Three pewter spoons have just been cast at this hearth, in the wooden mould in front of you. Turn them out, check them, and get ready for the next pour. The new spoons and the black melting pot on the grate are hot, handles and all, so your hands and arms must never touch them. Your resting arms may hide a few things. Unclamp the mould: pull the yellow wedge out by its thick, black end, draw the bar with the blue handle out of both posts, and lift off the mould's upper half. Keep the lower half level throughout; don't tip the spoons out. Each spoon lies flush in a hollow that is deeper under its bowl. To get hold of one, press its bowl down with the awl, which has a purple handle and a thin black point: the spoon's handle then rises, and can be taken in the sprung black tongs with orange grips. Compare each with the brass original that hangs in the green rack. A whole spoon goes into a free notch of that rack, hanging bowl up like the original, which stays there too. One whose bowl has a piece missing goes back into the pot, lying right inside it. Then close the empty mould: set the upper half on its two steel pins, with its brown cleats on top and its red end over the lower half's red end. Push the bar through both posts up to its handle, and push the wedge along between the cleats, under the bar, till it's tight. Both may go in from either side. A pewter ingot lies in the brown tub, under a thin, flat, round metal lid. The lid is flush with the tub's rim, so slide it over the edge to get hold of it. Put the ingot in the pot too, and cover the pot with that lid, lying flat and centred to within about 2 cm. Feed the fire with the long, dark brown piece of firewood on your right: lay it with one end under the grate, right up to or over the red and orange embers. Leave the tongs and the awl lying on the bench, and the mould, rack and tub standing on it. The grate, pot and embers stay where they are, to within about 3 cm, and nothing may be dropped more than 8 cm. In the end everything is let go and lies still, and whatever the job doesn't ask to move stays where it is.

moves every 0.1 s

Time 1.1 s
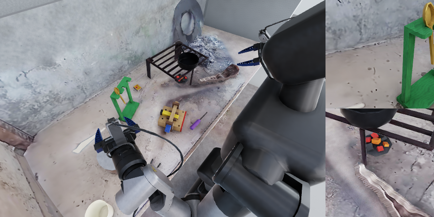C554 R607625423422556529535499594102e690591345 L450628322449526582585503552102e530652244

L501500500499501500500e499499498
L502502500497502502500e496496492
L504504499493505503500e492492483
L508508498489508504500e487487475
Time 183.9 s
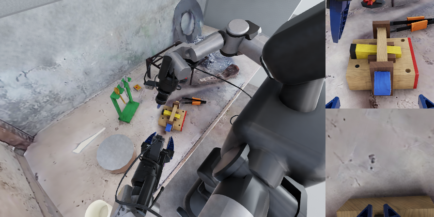C554 R495664368471596496537515591010e574579395 L502649318528532591595501470069e496572219

R500493497495503503500
R500493497495503503500
R501493498495502503500
R501494498496501502500
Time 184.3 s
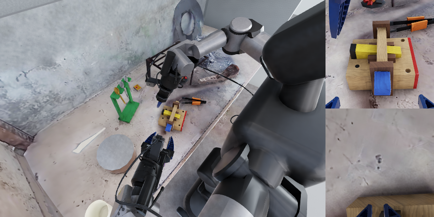C554 R496661367467594491540522589010e577579398 L502649318528532591595501470069e496572219

R501495498496502502508
R500495497496502502508
R500495498497501502500
R500495498497501502500
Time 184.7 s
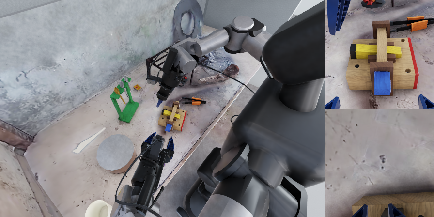C554 R496659367464593488541527587018e579579400 L502649318528532591595501470069e496572219

R500496498497502502500
R500497498497502501500
R500498498
R500497498498500501500
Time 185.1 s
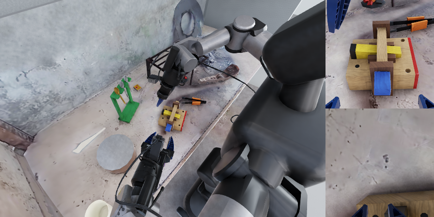C554 R496658367463592486542530586018e581579400 L502649318528532591595501470069e496572219

R500496499497501502500
R500496498497501502500
R500497498497501501500
R500496498497501501500
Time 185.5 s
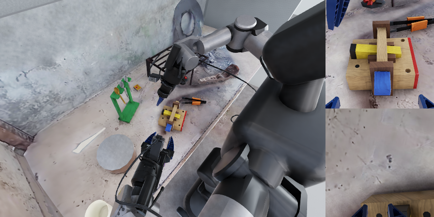C554 R496657367461591483543534584018e583579402 L502649318528532591595501470069e496572219

R500496498498501502500
R500496498498501502500
R500498498
hold
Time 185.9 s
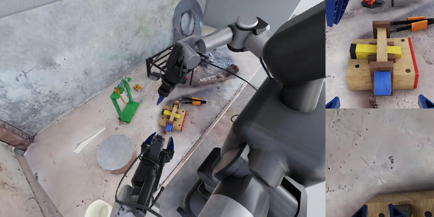C554 R496655367459590483543536583018e584579403 L502649318528532591595501470069e496572219

R500500498
R500500498
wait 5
L501500501e500501500
L502498502501501499500e499502500
L503497503501503498500e499504500
L504495505501504498500e498505500
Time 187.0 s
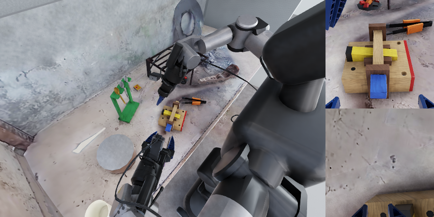C554 R496655367459589482543536583018e584579403 L503648319531531590595499468069e496573219

L505493507502505499500e498506500
L506493507502506498500e498508500
L505493506501506497500e498510499
L504492506501506498500e499510499
